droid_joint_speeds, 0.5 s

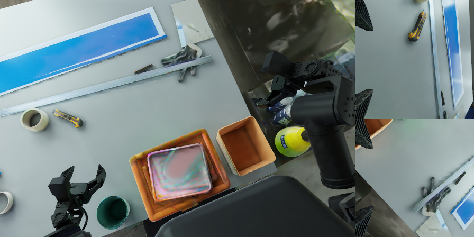R joints 9 -22 -11 -127 46 45 85, 393 -327 250, 41 27 -87, 77 -62 16, 95. L joints 27 8 18 -104 -2 19 -32, 362 326 92, 76 -23 -61, -26 -96 3, 95. Camera 167 31 986, 26 -9 -96, -33 -94 0

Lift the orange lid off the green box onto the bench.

[0.23, -0.60, 0.85, -0.50, -0.08, 0.03, -0.04, 0.00, 0.00, 0.00, 0.00, 0.00, 0.00, 0.00, 0.00, 0.00]
